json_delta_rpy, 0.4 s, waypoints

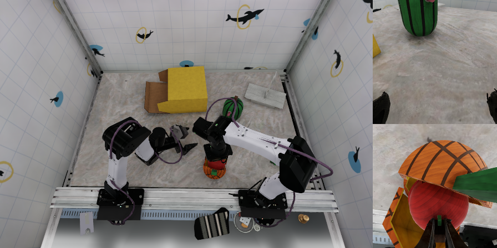R 146 -111 115, -5 -5 -100, 22 -97 4, 9. L 279 2 52, 41 -88 -26, -90 -43 2, 92. Camera -165 -14 946, 50 4 -87, 2 -100 -3

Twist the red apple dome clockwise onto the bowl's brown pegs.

{"right": {"position": {"x": 6.6, "y": 12.5, "z": -5.2}, "rotation": {"roll": 3.0, "pitch": -2.0, "yaw": 10.0}, "grip": 0.00}, "left": {"position": {"x": 0.0, "y": 0.0, "z": 0.1}, "grip": 1.00}}
